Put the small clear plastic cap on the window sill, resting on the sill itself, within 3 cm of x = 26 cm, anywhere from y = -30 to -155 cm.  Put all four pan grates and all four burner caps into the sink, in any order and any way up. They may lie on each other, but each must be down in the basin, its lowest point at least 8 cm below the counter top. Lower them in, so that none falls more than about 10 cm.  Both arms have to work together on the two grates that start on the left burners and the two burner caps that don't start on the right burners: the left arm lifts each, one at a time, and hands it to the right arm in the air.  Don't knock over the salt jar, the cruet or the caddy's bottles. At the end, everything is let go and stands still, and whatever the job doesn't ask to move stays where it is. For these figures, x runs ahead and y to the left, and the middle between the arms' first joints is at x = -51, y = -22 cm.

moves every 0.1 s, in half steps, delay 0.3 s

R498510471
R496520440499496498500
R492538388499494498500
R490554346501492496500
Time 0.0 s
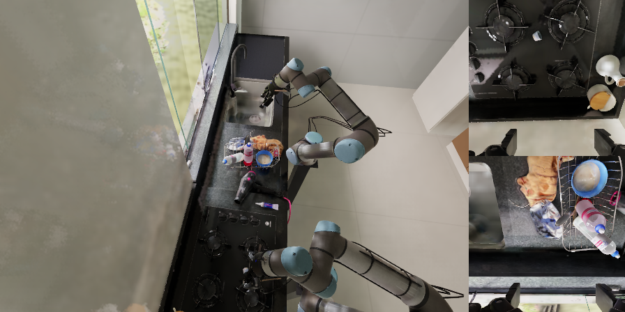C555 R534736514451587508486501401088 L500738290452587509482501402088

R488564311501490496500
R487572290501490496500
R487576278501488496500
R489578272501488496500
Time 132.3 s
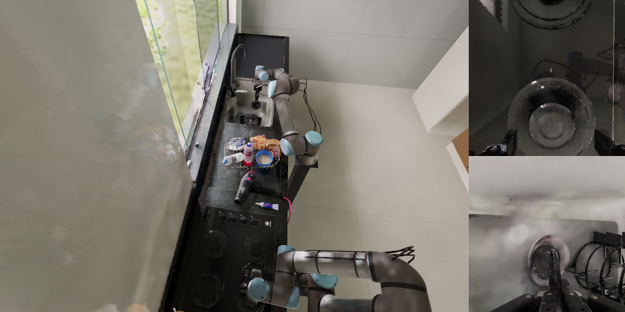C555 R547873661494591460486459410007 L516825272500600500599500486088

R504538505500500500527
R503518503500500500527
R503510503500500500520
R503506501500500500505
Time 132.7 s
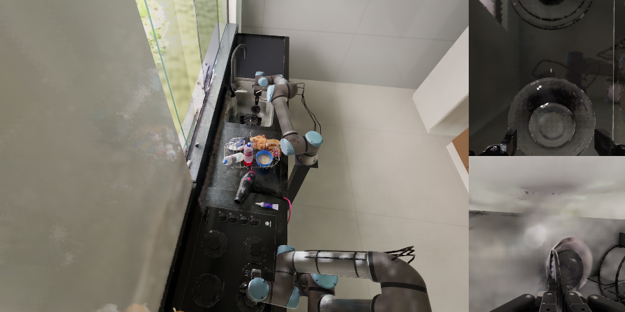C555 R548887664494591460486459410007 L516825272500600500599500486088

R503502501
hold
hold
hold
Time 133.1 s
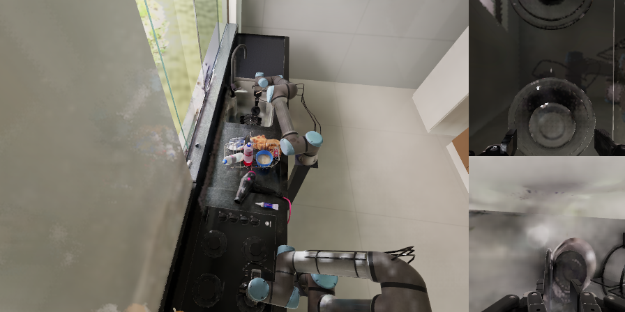C555 R549889664494591460486459410034 L516825272500600500599500486088

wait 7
R501468508 L497518492
R502436516 L497538484
R498384507 L496560482
R496340495 L498574482
R485318452 L499576485
R477310411 L500574489
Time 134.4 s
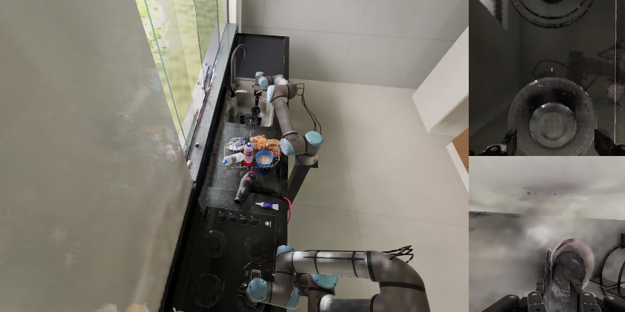C555 R549888664494591459486459410034 L515826271500600500599500486088

R468312373 L500560494
R462314352 L501548497
R463322335 L501530497
R464328326 L502518499
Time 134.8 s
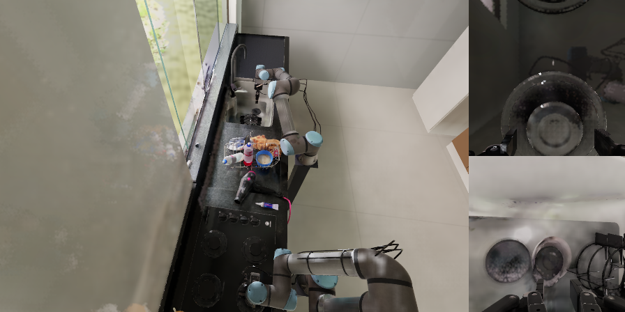C555 R548869663494591460486459410034 L515834269500600500599500486088

R466338315 L502508499500500500460
R470344309 L502504499500500500460
R472354302 L502500499500500500460
R475360297
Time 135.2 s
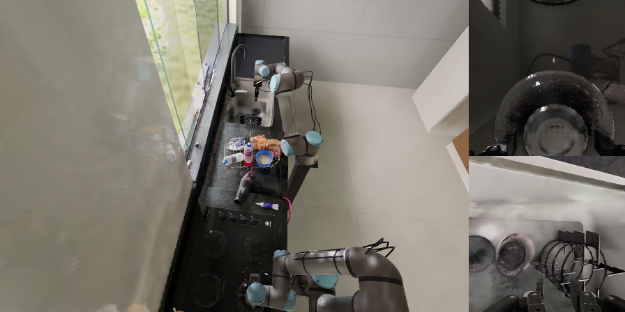C555 R544847645494591460486459410034 L515839269500600500599500486088

R478368289 L500498500500500500460
R479374287 L500498500500500500460
R483378283 L500470500500500500460
R482382281 L500444500500500500460
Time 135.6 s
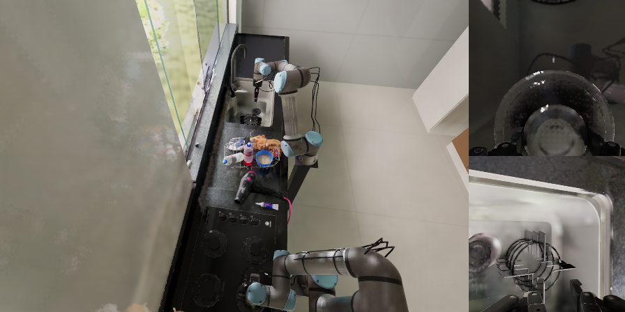C555 R540826619494591460486459410034 L515840269500600500599500486074

R484384281 L498396518504500499490
R484384281 L498358535508500499490
R485386278 L500356591522500496490
R484390276 L506368642534500494490
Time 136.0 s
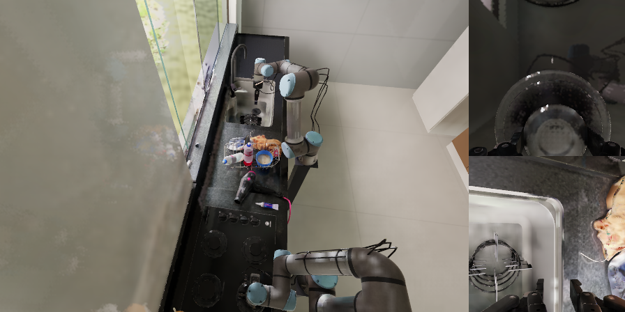C555 R538812597494591460486459410034 L515838269500600500599500486074

R484396274496500499500 L509390686546500492490
R483400273494500500500 L511408717552500492490
R484408268492500501500 L513418733557500493490
R483414266490500501500 L514424741559500492490
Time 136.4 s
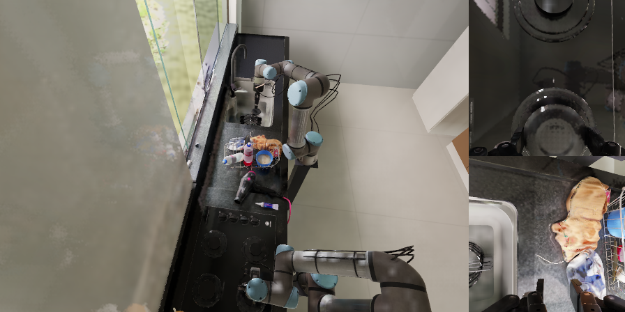C555 R536796567494591460486459410034 L515821278501600507599500486074

R483426262486500503500 L515428745559500492490
R483434260484500502500 L513428746561502491490
R482446258482500502500 L514432748556502491490
R483454256478500504500 L516436747554502491490
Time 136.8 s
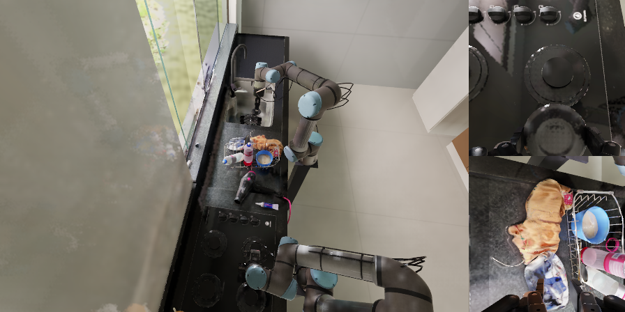C555 R533785540493590457487457411034 L516811305504595530599500486074

R485466272477500502500 L517440746548502491490
R485476289477500502500 L517442746544502493490
R485484297477500502500 L517446746538500493490
R484490300477500502500 L518448748531500493490
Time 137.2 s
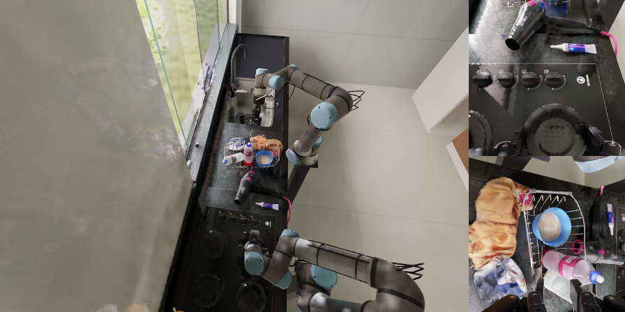C555 R531778514492587452487451414034 L517804331507587549599501486074

R484494287476500504500 L516450749526500495490
R482498275476500504500 L518454748520500497490
R482500264478500504500 L514464720514500497490
R482500258478498504500 L513470693508500499490
